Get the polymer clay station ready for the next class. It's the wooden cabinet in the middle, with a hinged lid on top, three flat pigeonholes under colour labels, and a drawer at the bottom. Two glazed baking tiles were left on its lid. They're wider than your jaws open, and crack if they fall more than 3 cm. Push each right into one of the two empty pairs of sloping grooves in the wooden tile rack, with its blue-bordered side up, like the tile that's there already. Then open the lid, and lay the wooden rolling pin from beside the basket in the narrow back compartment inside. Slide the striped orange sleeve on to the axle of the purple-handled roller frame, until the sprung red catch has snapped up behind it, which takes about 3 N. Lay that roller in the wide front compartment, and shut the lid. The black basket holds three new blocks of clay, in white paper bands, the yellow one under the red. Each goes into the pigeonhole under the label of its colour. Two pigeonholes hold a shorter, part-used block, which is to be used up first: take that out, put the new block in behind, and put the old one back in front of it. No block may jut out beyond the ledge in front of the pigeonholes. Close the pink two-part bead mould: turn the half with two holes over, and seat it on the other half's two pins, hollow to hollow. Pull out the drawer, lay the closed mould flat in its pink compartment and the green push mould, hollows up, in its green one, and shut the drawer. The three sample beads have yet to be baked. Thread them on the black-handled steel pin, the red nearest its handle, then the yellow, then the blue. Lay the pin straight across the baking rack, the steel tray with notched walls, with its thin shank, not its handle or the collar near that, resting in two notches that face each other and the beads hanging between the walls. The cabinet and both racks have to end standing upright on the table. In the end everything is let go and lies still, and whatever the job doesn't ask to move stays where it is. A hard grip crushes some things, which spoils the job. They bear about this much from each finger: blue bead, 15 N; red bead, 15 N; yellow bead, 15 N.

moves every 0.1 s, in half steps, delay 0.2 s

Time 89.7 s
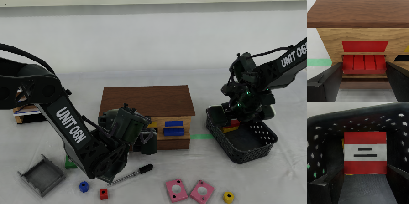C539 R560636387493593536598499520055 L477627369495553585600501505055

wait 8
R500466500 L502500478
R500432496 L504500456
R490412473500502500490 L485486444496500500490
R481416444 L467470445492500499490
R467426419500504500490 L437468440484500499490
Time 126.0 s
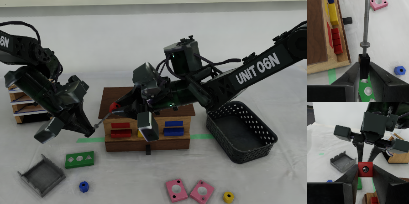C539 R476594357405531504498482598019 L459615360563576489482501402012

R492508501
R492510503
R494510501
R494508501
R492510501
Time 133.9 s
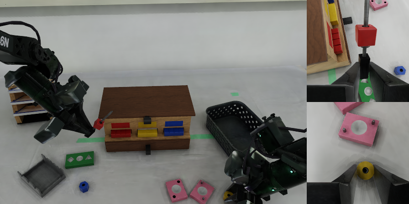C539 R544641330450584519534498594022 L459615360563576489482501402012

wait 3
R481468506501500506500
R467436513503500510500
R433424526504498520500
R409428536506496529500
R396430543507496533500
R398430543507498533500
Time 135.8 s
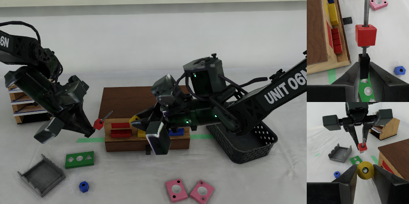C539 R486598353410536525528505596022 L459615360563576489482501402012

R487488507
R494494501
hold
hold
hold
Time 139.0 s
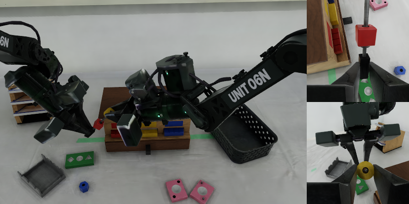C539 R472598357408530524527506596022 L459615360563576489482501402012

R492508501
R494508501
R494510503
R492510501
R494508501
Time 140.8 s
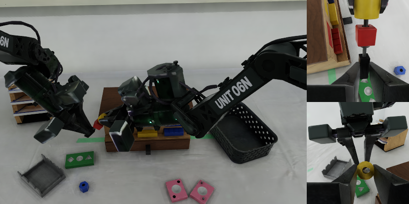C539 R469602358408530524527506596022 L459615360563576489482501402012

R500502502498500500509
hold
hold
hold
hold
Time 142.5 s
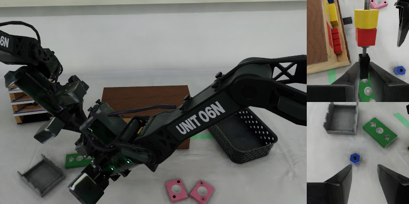C539 R464627335447579531552500586035 L459615360563576489482501402012

R495512494499504494500
R498504498
hold
hold
hold
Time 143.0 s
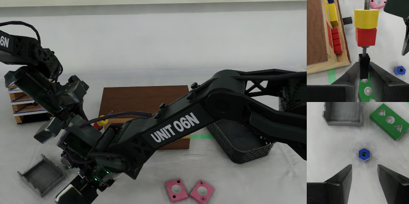C539 R462631332456584531555498583035 L459615360563576489482501402012

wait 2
R483528513500502500500
R468554525
R472550524
R483534515
R489518507
R494512503
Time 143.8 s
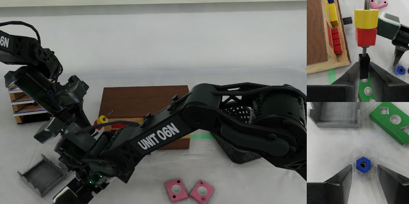C539 R457639336457584532557498582035 L459615360563576489482501402012

R498506500498502500495
R500504502500502500495
R500502500500500498495
R502502500500500500495
R500502500500500500495
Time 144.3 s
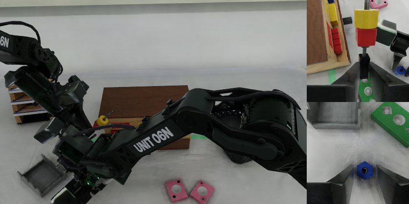C539 R456641337457584532557498582030 L459615360563576489482501402012

R502504498500500498495
R502500502500500500495
R502500500500500500495
R500500498500500500495
R498498500500500500495
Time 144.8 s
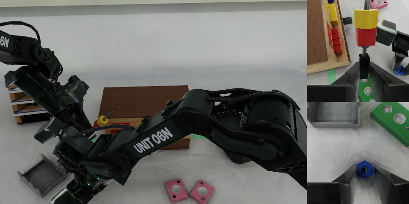C539 R456642337457584532557498582022 L459615360563576489482501402012

hold
hold
hold
R500500500500500500508
hold
hold
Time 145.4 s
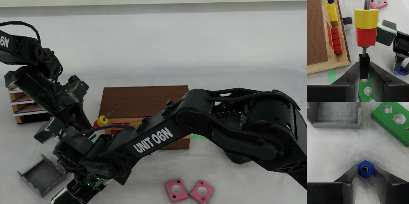C539 R456641337457584532557498582020 L459615360563576489482501402012

hold
R512466499500502502500
R522432496499504506500
R542410500498514518500
R558408503496520524500
R565406510495526532500
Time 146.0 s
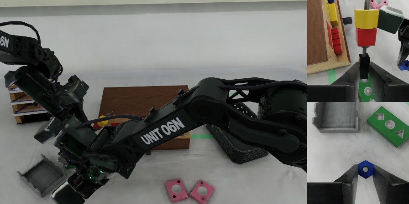C539 R459633336455583533559500581020 L459615360563576489482500402012

R565404516495528534500
R558404523495532540500
R558404529494536542500
R549412540494538546500
R538422543494538548500
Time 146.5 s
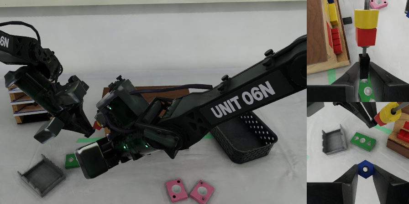C539 R474609340442569543573522564020 L459615359563576489482500402012

R522446544495532540500
R510464545495528534500
R499484534496518522500
R494498524499512514500
R495500512499506508500
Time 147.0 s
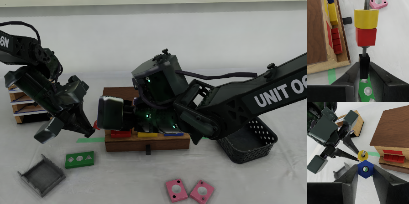C539 R480594350435550558576551541020 L459615359563576489482500402012

R500500504
hold
hold
hold
hold
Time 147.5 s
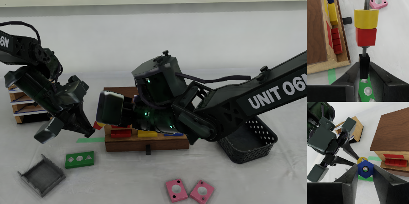C539 R479594352435547560575554538020 L459615360563576489482500402012

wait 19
R497500506
R495498510
R495500512
R493500509
R495500508
R495500506
R495502508
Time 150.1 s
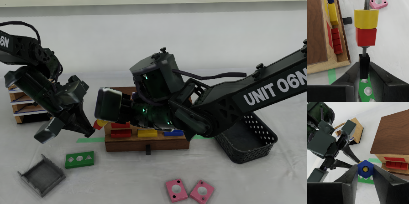C539 R478593355436547560575555537020 L459615360563576489482501402012

R491500507
R493504507
R492504505
R492508501
R492510501
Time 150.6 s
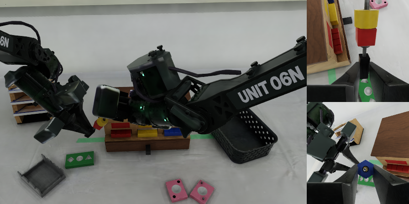C539 R477594356436547560575555537020 L459615360563576489482501402012

R492508501
R490510501
R492510501
R492510503
R492510501
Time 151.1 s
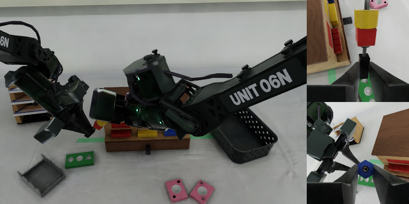C539 R475596357435548560575555537020 L459615360563576489482501402012

R494506499
R496506502
R494508501
R492510501
R492510501
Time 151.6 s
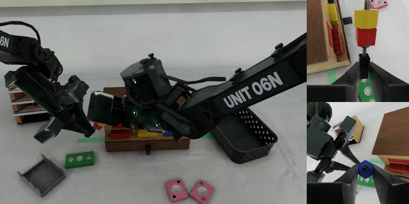C539 R473598357435548560575555538020 L459615360563576489482501402012

R492508503
R492508503
R492508501
R494504501
R496504500
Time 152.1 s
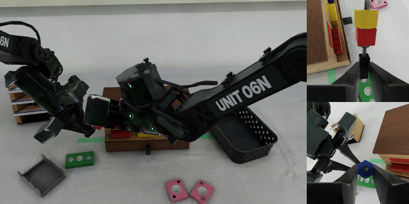C539 R471600358435548560575554538020 L459615360563576489482501402012

hold
hold
hold
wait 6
R500500500500500500516
R500500500502500500516
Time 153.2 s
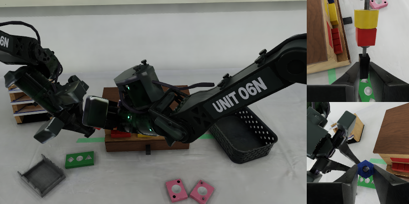C539 R471601358436548560575554538020 L459615360563576489482501402012

R500500500502500500510
hold
hold
hold
hold
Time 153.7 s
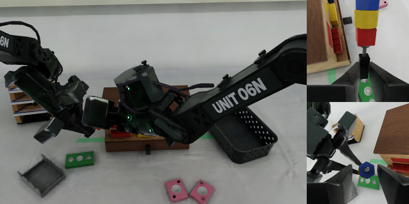C539 R471601358435547560575555538035 L459615360563576489482500402012

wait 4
R520488482
R541474463
R560506461497508486500
R571540472496516472500
R567574490494522457500 L471508481495478516490
R558588505492526451500 L445516461487456529490
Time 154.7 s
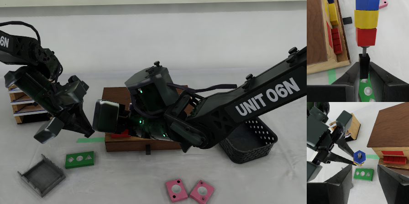C539 R482602351444554563582547533035 L459615360563576489482500402012

R545592518492528449500 L432518454485444535490
R536590523494528451500 L434512456487446535490
R529576519495524459500 L434512454487448535490
R525560516495520465500 L432512454485446535490
R517538510496512478495 L432516452485446533490
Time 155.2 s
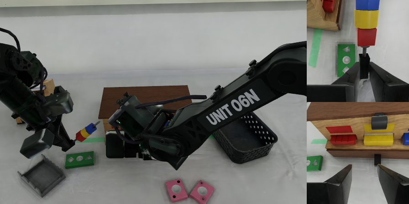C539 R493624354485572567599510511035 L444618348541591501525490404012

R512524505497508486495 L430520452485446535490
R504510502501504494500 L432526454487448535490
L432530456487448533490
L443534461489454529490
L453538468490462523490
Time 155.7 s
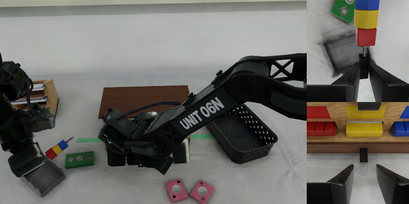C539 R496630356499575567600498505030 L428622338513599501563492423012

L470530479495476516490
L479522488497486510490
L493512493497494506490
L496504498
hold
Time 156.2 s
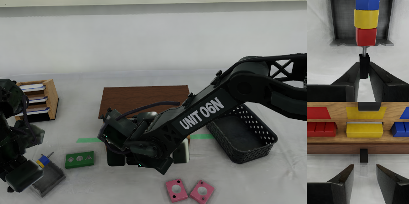C539 R496629356499574567600498505030 L420629331497600496580500441012

hold
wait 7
R501516514 L500510504494500503490
R502534528 L500522504487500509490
R501536532 L500522502489500509490
R498526528 L500518500494500505490
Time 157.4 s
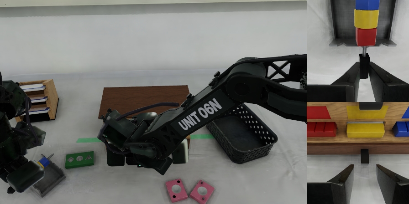C539 R496631357498574567600498504030 L419631332495600493581500441012

R497518516 L500512500
R501512510 L500510502498500502490
R500504504500500500476 L500506500
R500502502498500500476
R498500500500500502487
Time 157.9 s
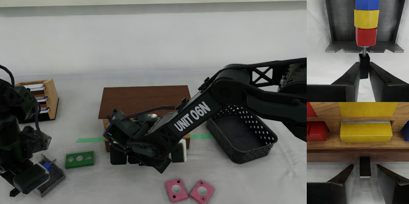C539 R496637362499574567600498504025 L419634332491599488581500441012

R502500500500500500494
R500500500500500500494
R500502500500500500494
R500500478
R504500458
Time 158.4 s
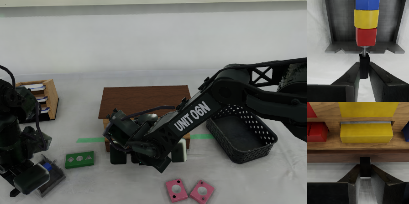C539 R496637362498574567600498504014 L419634332491599488581500441012

R503502444
R503502444
R503500446
R502502448
R504502456
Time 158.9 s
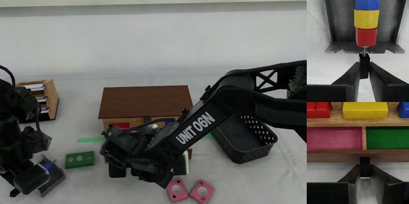C539 R497637351498574567600498504014 L419634332491599488581500441012

R503500464
R502502474
R499500484
R501500494
hold
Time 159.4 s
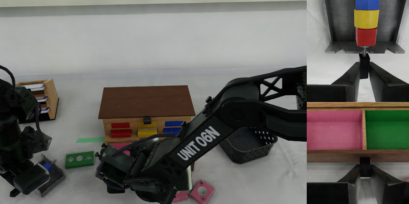C539 R497637343498574567600498504014 L419634332491599488581500441012

hold
hold
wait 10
R502502498498500500517 L500502502498500500516
R500500500500500500517 L500502500498500500516
R500500500500500500513 L500500502500500500514
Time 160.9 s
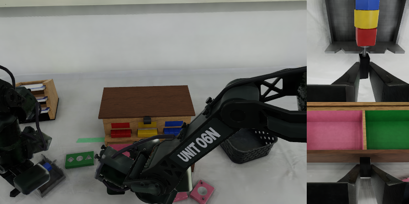C539 R497637343498574567600498504015 L419635332491599488581500441013

hold
hold
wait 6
R500472480 L504464504
R504446458 L507428507
R519416471493498507500 L525422508500496500500
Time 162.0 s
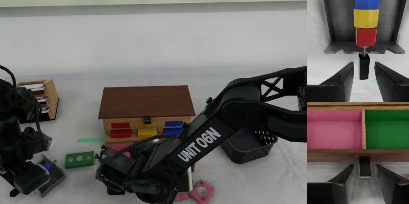C539 R497636342498575567600498505030 L419634332491599488581500441027

R539404495487498509500 L540438505500490500500
R553398517483500515500 L582472503500478498505
R559398517480500518500 L615498498496468496505
R568406522476498522500 L631512493496464496507
R572412522474496522500 L629510493496462496500
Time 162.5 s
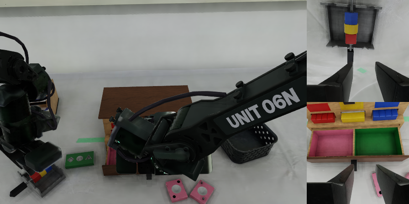C539 R505614339492580559600507505030 L431621334491599486586501449030

R580416525470498523500 L631510491496462498506
R584420525470498525500 L631508491496462498500
R586426526468496527500 L631508495496462498506
R588430528467496529500 L631510493494464497500
R588432526465496529500 L631508499496464498506
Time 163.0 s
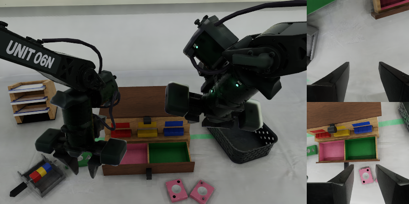C539 R524593346474589538596528501030 L463623332497598483598499480039

R588432528465496529500 L630508501496464498500
R572438522472498524500 L630506507496466498506
R561446519476498520500 L626506511496466498500
R539464513485498513500 L609504515496472500505
R525476508491498509500 L593504518496478500500
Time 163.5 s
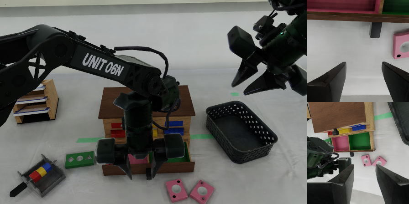C539 R545576352452587513587549492030 L496626333503598480599499510047

R508490503 L561504515498486500500
R502496500 L539502509498490500500
L516502503
L506502501
L498504500
